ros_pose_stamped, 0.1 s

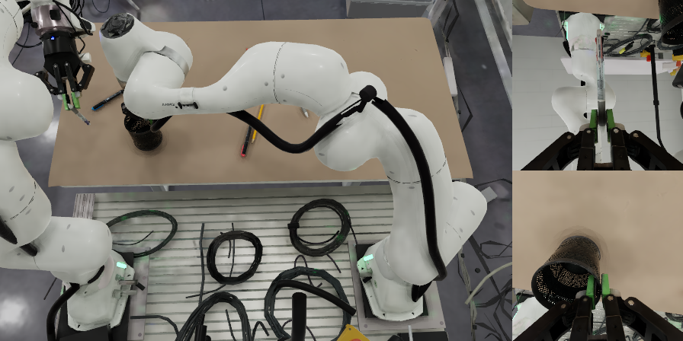R 360 234 111, 0 0 -100, 26 -96 0, 6. L 327 400 236, -87 -16 -46, 18 -98 0, 10. Camera -227 -4 1049, 41 -3 -91, -3 -100 1
right_pose: {position: {x: 0.3600, y: 0.2345, z: 0.1113}, orientation: {x: -0.991, y: -0.134, z: 0.002, w: 0.001}}
right_gripper: {position: 0.0062}
left_pose: {position: {x: 0.3265, y: 0.3996, z: 0.2362}, orientation: {x: 0.851, y: 0.077, z: -0.518, w: 0.046}}
left_gripper: {position: 0.0099}

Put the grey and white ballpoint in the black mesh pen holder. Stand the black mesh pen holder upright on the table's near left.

right_pose: {position: {x: 0.3609, y: 0.2366, z: 0.1093}, orientation: {x: -0.991, y: -0.132, z: -0.001, w: 0.001}}
right_gripper: {position: 0.0002}
left_pose: {position: {x: 0.3273, y: 0.4009, z: 0.2372}, orientation: {x: 0.849, y: 0.078, z: -0.521, w: 0.047}}
left_gripper: {position: 0.0001}
